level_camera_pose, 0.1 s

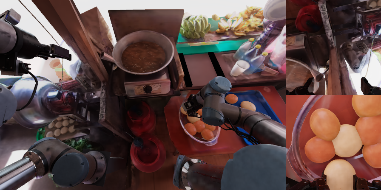R 242 736 269, -18 98 2, -12 -1 -99, 45. L -334 329 341, 4 87 49, -99 -1 10, 87. Camera 843, -4 89 46, 100 5 0
R561684317482598502488499401045 L417582335504587549401499510087

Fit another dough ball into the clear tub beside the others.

R561690317482598502488500401045 L417582335504587549401499510088
